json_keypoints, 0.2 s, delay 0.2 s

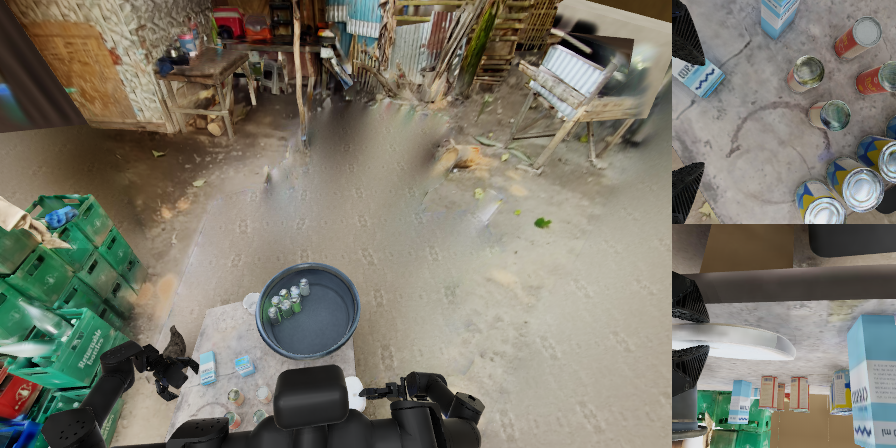R 230 -171 42, 8 92 -38, 3 38 92, 21. L 280 510 206, -12 -17 -98, -82 57 0, 85. Camera -64 -55 1442, 68 -4 -73, -8 -100 -1
{"right": {"points": [220.4, -281.1, 88.0, 229.5, -178.6, 22.9, 230.7, -162.7, 61.3]}, "left": {"points": [294.1, 530.6, 323.6, 236.2, 540.0, 206.4, 322.8, 480.3, 206.1]}}

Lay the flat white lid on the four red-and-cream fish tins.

{"right": {"points": [212.3, -219.9, 144.7, 222.5, -110.7, 95.0, 223.0, -104.0, 113.9]}, "left": {"points": [294.1, 530.7, 323.5, 235.9, 540.1, 206.4, 322.9, 480.3, 205.9]}}
